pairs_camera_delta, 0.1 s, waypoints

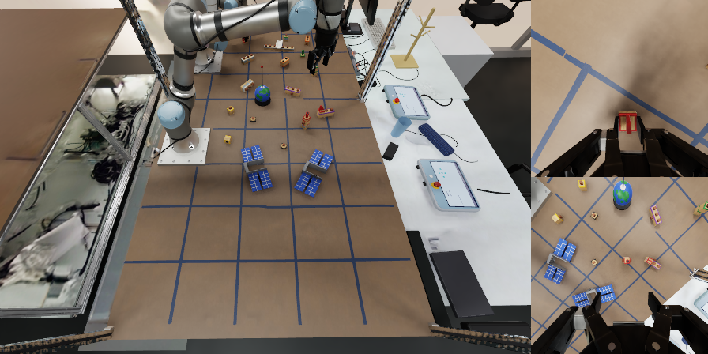R 219 -446 934, 1 49 87, 72 -61 34, 78. L -156 -1040 1703, 1 49 87, 55 72 -42, 30. Camera 991, -1 -49 -87

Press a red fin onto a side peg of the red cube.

R: position x=+0 y=+0 z=-1 rotation rx=-0.7 ry=+0.1 rz=-0.1 grip=+1 | L: position x=+0 y=-17 z=-29 rotation rx=-0.1 ry=+0.2 rz=+0.2 grip=-30
